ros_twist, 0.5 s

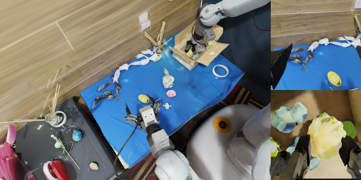R 552 -167 37, 9 11 -99, 36 92 14, 34. L 421 341 277, 93 -24 -27, -25 -97 -1, 92. Camera 192 471 897, 38 -22 -90, -61 -79 -6

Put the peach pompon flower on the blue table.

right_twist: {linear: {x: -0.004, y: -0.009, z: 0.066}, angular: {x: 0.00, y: 0.00, z: 0.00}}
right_gripper: {position: 0.000}
left_twist: {linear: {x: 0.000, y: 0.000, z: 0.000}, angular: {x: 0.00, y: 0.00, z: 0.00}}
left_gripper: {position: 0.092}
